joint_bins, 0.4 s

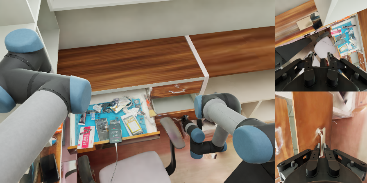R joints -196 37 59 -239 -88 88, 573 -415 57, 78 -18 -60, -59 13 -80, 10. L joints -215 -104 123 -108 -90 -90, 379 304 817, 0 0 -100, 83 -56 0, 42. Camera -119 229 1431, 59 -25 -77, -39 -92 0

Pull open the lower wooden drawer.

129 128 135 122 127 140 0 127 135 128 121 128 91 126
